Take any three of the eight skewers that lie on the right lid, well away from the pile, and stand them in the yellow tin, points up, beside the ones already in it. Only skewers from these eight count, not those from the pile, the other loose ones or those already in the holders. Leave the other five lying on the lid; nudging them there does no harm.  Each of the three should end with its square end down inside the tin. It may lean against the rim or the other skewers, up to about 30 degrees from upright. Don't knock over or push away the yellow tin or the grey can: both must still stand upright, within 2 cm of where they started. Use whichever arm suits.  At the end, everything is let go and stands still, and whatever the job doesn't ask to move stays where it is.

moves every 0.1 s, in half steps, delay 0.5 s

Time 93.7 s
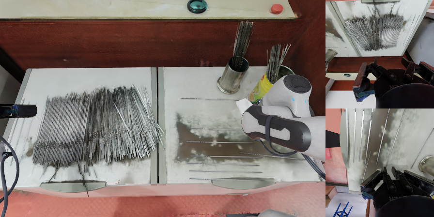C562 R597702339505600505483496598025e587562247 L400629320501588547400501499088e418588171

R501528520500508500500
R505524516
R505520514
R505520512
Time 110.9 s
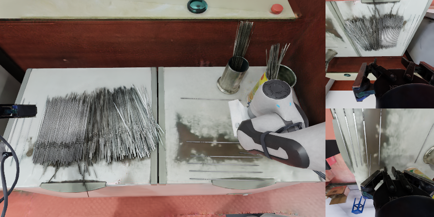C562 R595703334514599506498494600025e586562243 L400629320501588547400501499088e418588171

R485550487491498507500
R487544487491498507500
R489542487491498507500
R489542487491498507500
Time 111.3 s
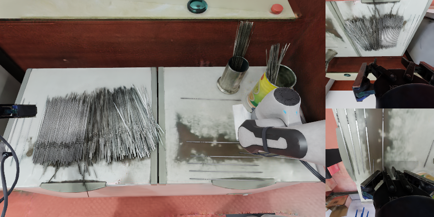C562 R594710331505600504502496600025e588562249 L400629320501588547400501499088e418588171

R489542487491498507500
R489538487492498505500
R489534489492498505500
R491528489492498503500
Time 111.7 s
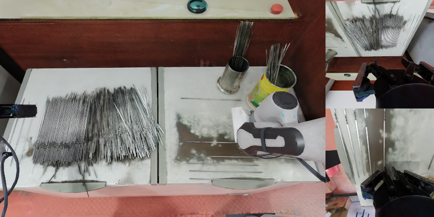C562 R593714331503600504503496600025e589563252 L400629320501588547400501499088e418588171

R491524491492498503500
R491524491494498504500
R491522491494498504500
R492522493494498504500
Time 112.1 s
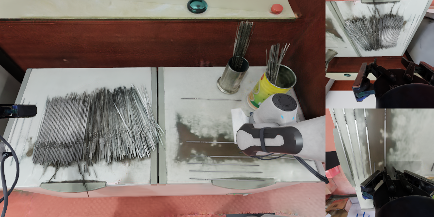C562 R593716330502600503503497600025e590563255 L400629320501588547400501499088e418588171

R494516498496498504500
R498508504
R499502508
R499496508
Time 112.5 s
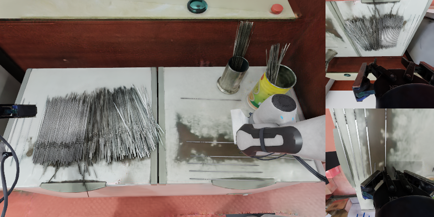C562 R593718329502600502503498600025e590564256 L400629320501588547400501499088e418588171

R500496504
hold
hold
hold
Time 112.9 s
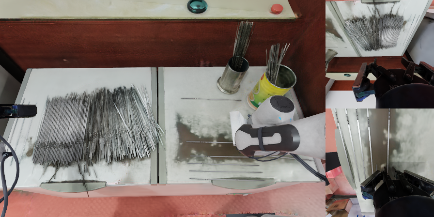C562 R592720328500600500502500600025e591564258 L400629320501588547400501499088e418588171

hold
hold
hold
hold
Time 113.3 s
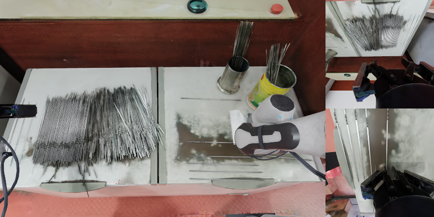C562 R592720329500600500502500600025e591565259 L400629320501588547400501499088e418588171

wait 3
R500508498
R502518498
R502524498
R502530498
R502532500
R502528502
R502526504
R502522506
R501520508
R499518508
R499518508
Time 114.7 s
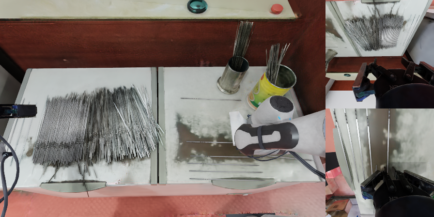C562 R592722328499600499502501600025e592565261 L400629320501588547400501499088e418588171

R499516508
R499516508
R499516510
R499514510
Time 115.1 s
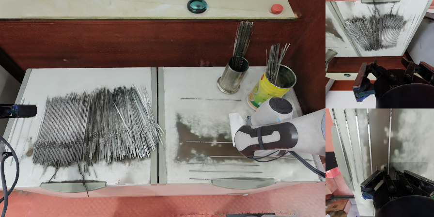C562 R592724328499600499501501600025e593566263 L400629320501588547400501499088e418588171

R497512510
R497512510
R499510510
R499510510
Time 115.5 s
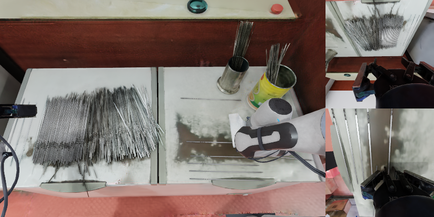C562 R592725328499600499501501600025e593566264 L400629320501588547400501499088e418588171

R499510508
R500508506
R500506504
R500504502
